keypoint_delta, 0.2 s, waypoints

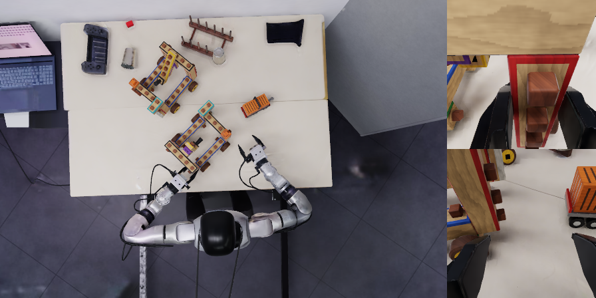R 101 1404 94, -53 36 77, 83 2 56, 70. L -124 1381 -18, 68 26 68, 71 0 -71, 31. Camera 1505, 0 100 5, 100 0 0

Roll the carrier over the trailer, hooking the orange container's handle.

R523537542510513509525511501 L500500500478500522522500478
